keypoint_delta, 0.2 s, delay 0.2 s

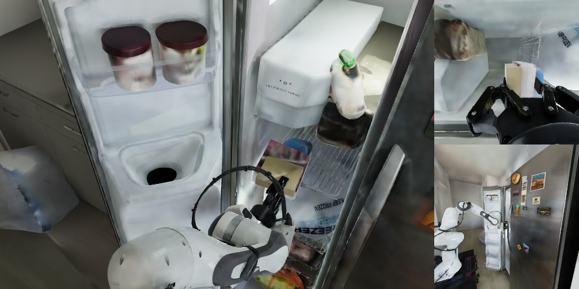R 192 821 700, 55 -1 84, 0 100 1, 63. Camera 905, 0 68 73, 100 0 0

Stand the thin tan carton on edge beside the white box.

R501499504500540500499460499
